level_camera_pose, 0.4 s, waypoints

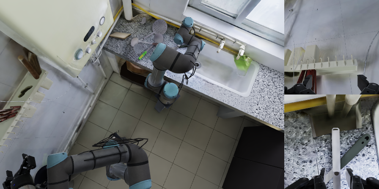R 329 1500 782, 0 100 0, 82 0 -58, 43. L -557 872 -129, -62 57 53, -65 0 -76, 88. Camera 1764, 0 98 20, 100 0 0
R582875446500600500582500442043 L361718218438557553435500424088

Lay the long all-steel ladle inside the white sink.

R583887445500600500582500443044
